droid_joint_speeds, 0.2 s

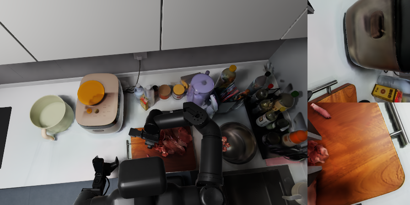R joints 95 -165 -63 -96 -111 58 -27, 316 -38 69, -1 0 -100, 93 -36 -1, 43. L joints 58 9 3 -142 4 27 -3, 256 229 110, 81 -12 -57, -15 -99 -1, 107. Camera 65 -45 1342, 38 -3 -93, -10 -99 -1

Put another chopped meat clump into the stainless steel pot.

[0.15, 0.00, 0.02, 0.14, -0.11, -0.13, -0.16, 0.60, 0.00, 0.00, 0.00, 0.00, 0.00, 0.00, 0.00, 0.00]
